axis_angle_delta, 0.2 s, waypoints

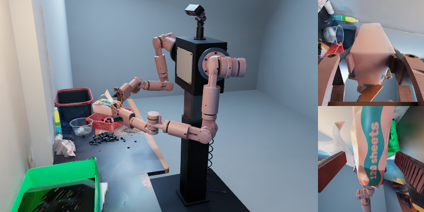R 502 -47 288, 65 74 -18, -10 -15 -98, 81. L 526 8 280, 50 -86 8, 9 15 99, 43. Base. Camera 729 1534 852, -29 -89 -34, -95 31 0

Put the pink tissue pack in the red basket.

right position: 0.8 0.8 -0.2; rotation: -0.23 0.93 0.27 0.1; gripper: 7.8
left rotation: -0.03 -0.88 0.47 0.1; gripper: 0.0
base: 0.0 0.0 0.0
